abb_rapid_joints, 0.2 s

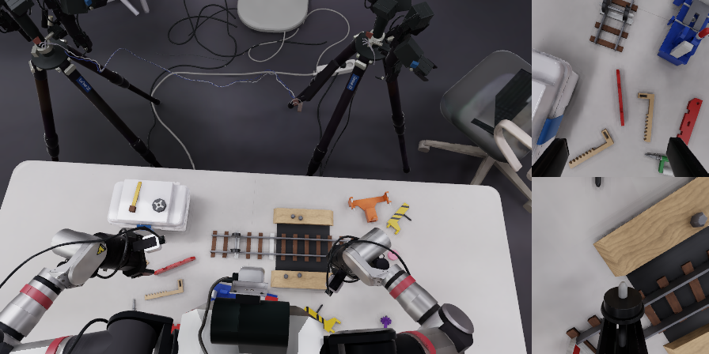R joints -24 -54 34 -104 130 -71 -22, 263 -254 78, 0 11 -99, 52 85 9, 7. L joints 12 74 6 -118 -93 -60 -34, 236 332 213, 11 -37 -92, -94 -33 2, 87. Camera 46 -34 1358, 37 2 -93, 5 -100 -1
T_ROB_R: MoveAbsJ [-23.6,-53.6,34.2,-103.7,130.2,-71.3,-21.5], vmax, fine, tool0;
T_ROB_R: g_MoveTo 6.8;
T_ROB_L: MoveAbsJ [11.7,74.4,6.2,-118.1,-93.4,-60.4,-33.8], vmax, fine, tool0;
T_ROB_L: g_MoveTo 86.8;

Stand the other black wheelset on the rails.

T_ROB_R: MoveAbsJ [-30.7,-47.5,38.9,-101.1,131.5,-72.7,-26.4], vmax, fine, tool0;
T_ROB_R: g_MoveTo 0.0;
